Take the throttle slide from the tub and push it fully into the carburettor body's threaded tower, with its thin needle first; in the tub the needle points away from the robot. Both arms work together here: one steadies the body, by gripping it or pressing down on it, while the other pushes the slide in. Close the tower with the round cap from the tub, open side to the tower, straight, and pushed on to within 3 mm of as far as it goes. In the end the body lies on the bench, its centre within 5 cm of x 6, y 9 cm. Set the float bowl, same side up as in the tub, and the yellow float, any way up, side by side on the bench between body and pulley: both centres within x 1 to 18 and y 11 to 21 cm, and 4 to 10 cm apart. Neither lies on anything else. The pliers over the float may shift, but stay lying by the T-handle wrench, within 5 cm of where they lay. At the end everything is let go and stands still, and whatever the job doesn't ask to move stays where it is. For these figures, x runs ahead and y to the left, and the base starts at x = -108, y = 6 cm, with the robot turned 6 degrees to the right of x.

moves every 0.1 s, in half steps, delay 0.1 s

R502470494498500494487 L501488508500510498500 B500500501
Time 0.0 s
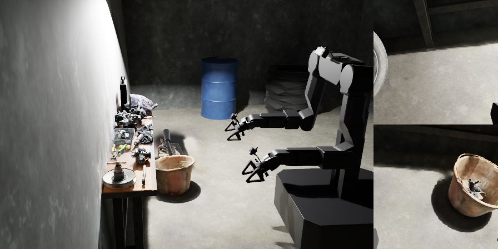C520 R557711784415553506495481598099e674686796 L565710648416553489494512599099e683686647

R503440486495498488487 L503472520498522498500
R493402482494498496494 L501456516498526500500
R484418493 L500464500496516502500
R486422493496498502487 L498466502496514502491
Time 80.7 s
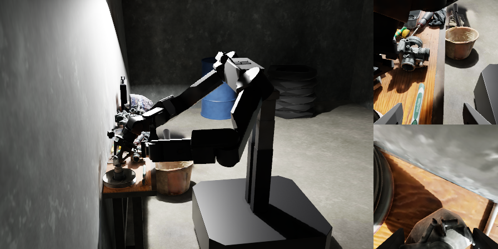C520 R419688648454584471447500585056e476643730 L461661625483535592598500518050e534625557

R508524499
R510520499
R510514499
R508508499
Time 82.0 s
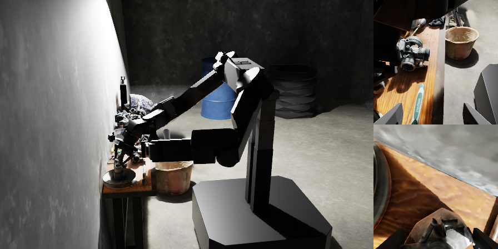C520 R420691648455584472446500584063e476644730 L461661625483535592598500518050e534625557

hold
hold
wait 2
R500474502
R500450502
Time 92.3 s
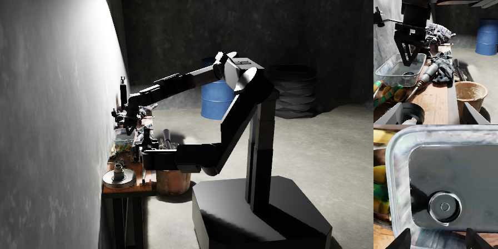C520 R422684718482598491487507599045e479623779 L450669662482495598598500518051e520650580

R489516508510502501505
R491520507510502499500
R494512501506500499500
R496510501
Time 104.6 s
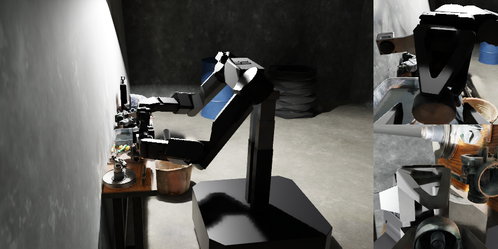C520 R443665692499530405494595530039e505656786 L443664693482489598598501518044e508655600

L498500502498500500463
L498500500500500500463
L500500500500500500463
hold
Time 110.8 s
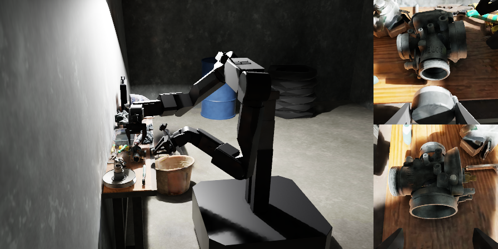C520 R436684685504571430400500494057e487650768 L459688672413548495494500600038e554688628

hold
R503508494500496500506 L490498501499496504490
R506516489500494500506 L482498501497492506490
R505518482 L479502507
R504514484 L480500513
R503508492 L488494514506500503490
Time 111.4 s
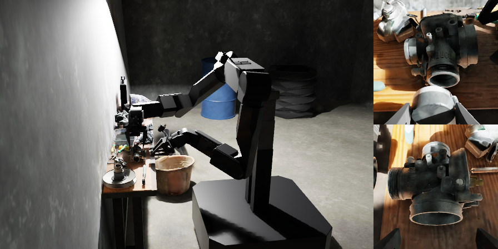C520 R437687682506571430400500491062e487651766 L456688670412546490490503599037e552688628

R505510495 L490494513e480496501
R503514492 L490500511e478494499
R505514491 L486496510
R506514489 L495502503
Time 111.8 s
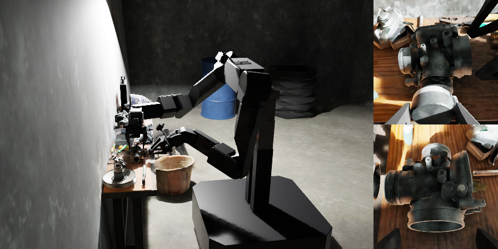C520 R437688681506571430400499491062e487652765 L454687671411544491490501599038e549687628

R503514492 L501506504
R503512492 L501504504
R505508497 L501504504e492498497
R504504499 L501504504e492498497
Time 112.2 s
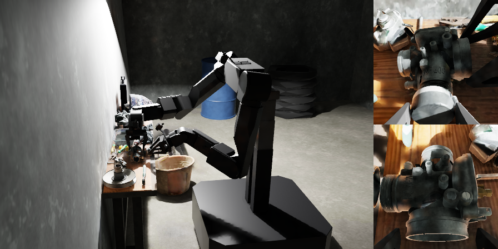C520 R437690679506571430400500491062e487652763 L454687671411545491490501599038e548687628

R502504500
hold
hold
hold
R502502500500498500472
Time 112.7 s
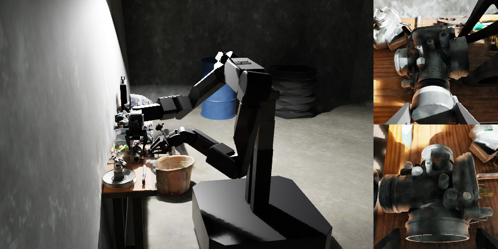C520 R437690679506571430400500491062e487653763 L454687672411545491490500600038e548687628

R502502500500498500472
R500500500500500500484
R500500500500500500487
R502500500500500500487
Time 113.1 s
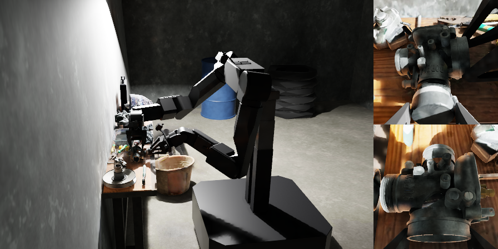C520 R437691679507571430400500491047e487653763 L453687672411545491490500600038e548687627

R502500500500500500487
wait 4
L496500499
L494502499498498498490
L490502499
L488500500
L492498503
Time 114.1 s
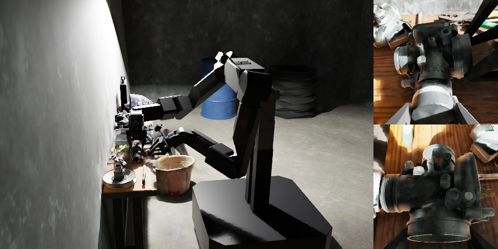C520 R437691679506571429400500491047e487653763 L452688672412546490490502599038e546686627

L497496504e492498499
L499502504e494498497
L497506504
L498514500
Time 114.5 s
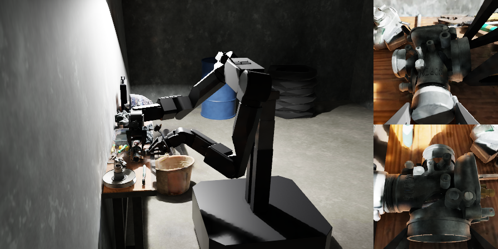C520 R437691679506571429400500491047e487653763 L452689672412546490489501599038e545686627

L500516500
L502514498498500512490
L502514498497500522490
L508514501496500512490
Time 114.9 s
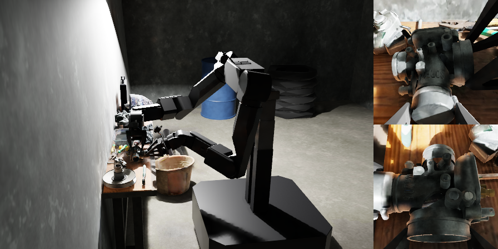C520 R437691679506570429400500491047e487653763 L450689671408538490489501599038e546686627

L508512501
L504508501
L500508500500500500490
L498506500
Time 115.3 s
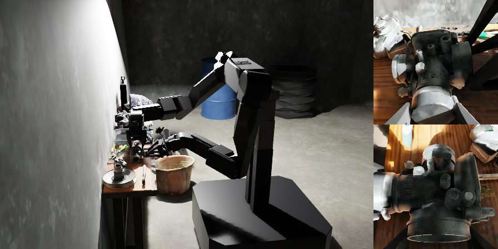C520 R437691679506570429400500491047e487653763 L450690671407534490489501599038e547687627

L496508499e491496493
L496506499499500510490e497498493
L494504499495502523490
L496504497495500519490
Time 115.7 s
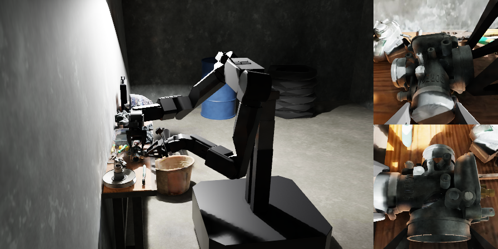C520 R437691679506570429400500491047e487653763 L449690671405528490489501599038e546686626

L498504500498500512490
L496504501501500510490
L494502501501500510490
L496502499
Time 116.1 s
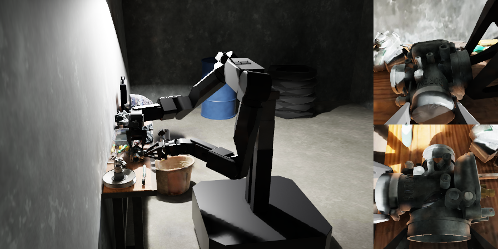C520 R437691679506571429400500492047e487653763 L448690672402516490491502600038e548687626

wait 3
L498500500
L500502498
L501502496500498498517
L501502496500498498517
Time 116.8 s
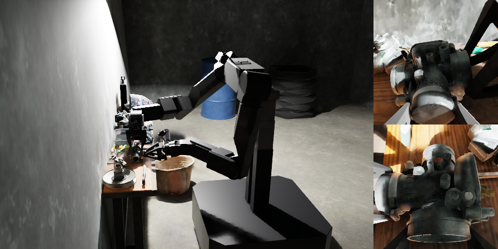C520 R437691679506571429400500492047e487653763 L448690672402515491491502600038e548687626

L500502498500498500516
R496500499 L503498507
L503498507
L501496506
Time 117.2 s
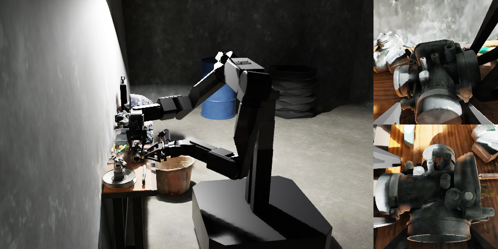C520 R438691679507570429400500490047e487653763 L447691670402516489490502599053e549687626

L501496506
L527492508
L551488511
L567482500505508495500
L566472479503512490500
R498490498 L547448444499514494500
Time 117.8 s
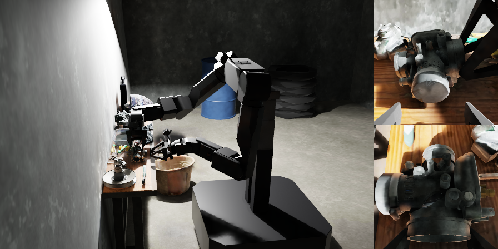C520 R438691679507570429400500491047e487653763 L456689672402520492492501600053e554687624

R500482498500500498490 L534446434499518492500
R498476500 L528440433499518492500
R496478499 L515454452498510498500
R496470499496498497490 L511448453500510500500
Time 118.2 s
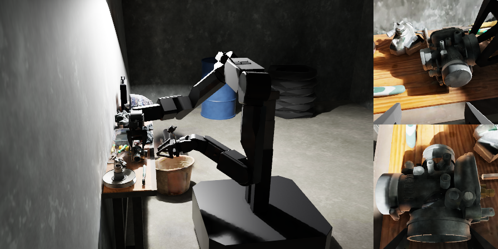C520 R438690679508571430400503491047e487653763 L464683662404529503503503600053e558684607

R496462499493498491490 L517450450501516490500
R490454503493500491490 L523434429497518493500
R477456505 L508446443496510501500
R477454505492504497490 L511448453500510500500
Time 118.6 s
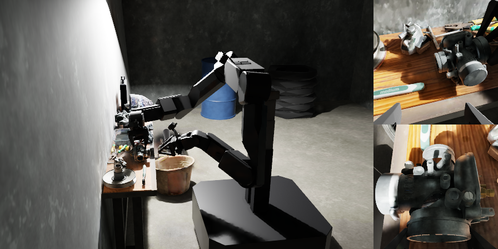C520 R441689678516569429401512489048e486652763 L467676653408537512514502599053e558677592

R483454504489504490490 L521452457501516490500
R485454504490502486490 L523434429495518493500
R481462507495502495490 L510446445496510499500
R481462505493504491490 L502464474495502505500e507482477
